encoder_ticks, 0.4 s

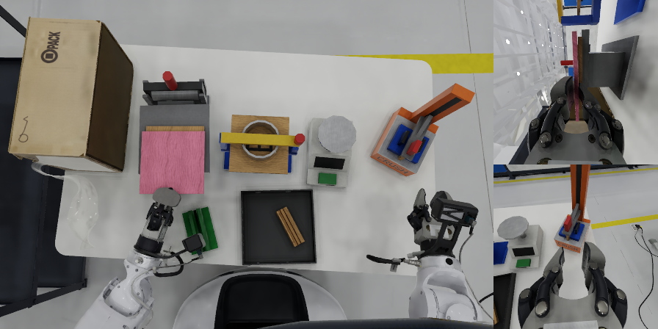R joints -104 -81 98 -119 -76 8 13, 356 -356 189, 91 -18 -38, -20 -98 -1, 31. L joints 78 -53 -53 -79 157 42 -11, 386 216 123, 93 -36 0, 0 0 -100, 6. Camera 300 40 983, 17 0 -99, -3 -100 0
860,1125,3162,688,1186,2144,2198,31,2933,1444,1445,1146,3838,2525,1918,6

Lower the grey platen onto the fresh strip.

860,1125,3162,688,1187,2144,2198,32,2986,1477,1436,1080,3856,2520,1883,2
